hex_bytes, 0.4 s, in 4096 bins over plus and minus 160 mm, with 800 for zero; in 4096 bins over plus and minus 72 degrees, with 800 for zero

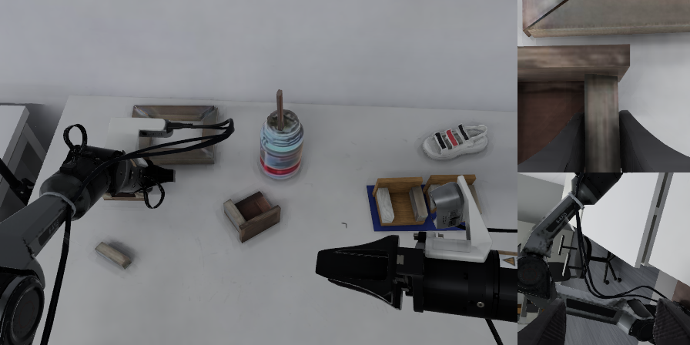R 74 411 168, -93 28 23, 33 92 19, 47. L -210 689 452, 2 87 50, 100 -1 -2, 16. Camera 762, 0 83 56, 100 0 0

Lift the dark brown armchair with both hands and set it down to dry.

8058008038027FC8007BD7BB7F485B8017F9805FE7
